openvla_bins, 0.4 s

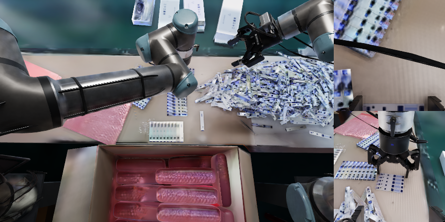R 237 -211 713, -71 27 66, -5 -94 33, 88. L 54 -159 842, 0 33 94, 11 -94 33, 88. Camera 745, -1 -33 -94

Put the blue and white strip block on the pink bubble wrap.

128 128 128 128 128 128 255 128 128 129 128 128 128 250
